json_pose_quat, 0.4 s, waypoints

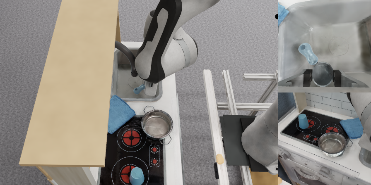R 348 -231 8, 8 9 -99, -7 -99 -10, 35. Camera 379 326 783, 1 -55 -84, -100 -2 0
{"arm": {"position": [0.348, -0.231, 0.008], "rotation": [0.048, -0.997, 0.037, -0.040], "gripper": 0.035}}

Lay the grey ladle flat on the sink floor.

{"arm": {"position": [0.355, -0.234, -0.017], "rotation": [0.045, -0.997, 0.032, -0.046], "gripper": 0.030}}
